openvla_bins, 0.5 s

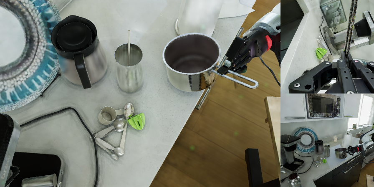R 228 -61 702, -76 62 -19, -32 -61 -72, 4. Camera 745, 0 -45 -89

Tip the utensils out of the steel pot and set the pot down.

134 138 150 147 107 131 0
